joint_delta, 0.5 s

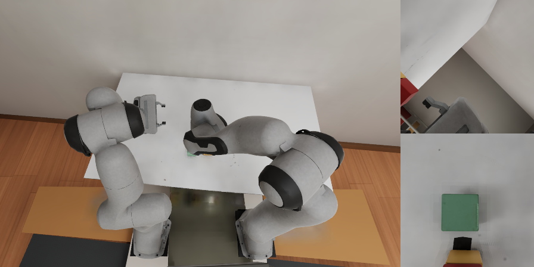R joints 36 -4 1 -146 2 142 -10, 361 25 136, 0 3 -100, 100 1 0, 77. L joints 8 22 13 -126 -75 75 61, 480 209 176, 0 -100 0, 71 0 71, 77. Camera -134 26 1067, 49 0 -87, 1 -100 1

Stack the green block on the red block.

R518539525543482484560501 L500500500500500500500501
